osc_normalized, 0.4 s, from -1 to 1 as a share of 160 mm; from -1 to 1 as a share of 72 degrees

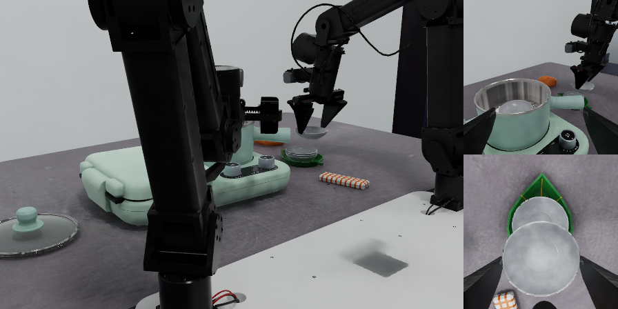R 351 -302 96, 22 0 -97, 1 -100 1, 78. L 245 30 194, 69 -72 -1, -72 -69 0, 87. Camera -440 593 361, 75 -61 -27, -63 -78 0

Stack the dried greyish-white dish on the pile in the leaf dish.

[0.113, -0.003, -0.117, -0.001, -0.001, 0.002, -0.49, 0.000, 0.000, 0.000, 0.000, 0.000, 0.000, -1.00]
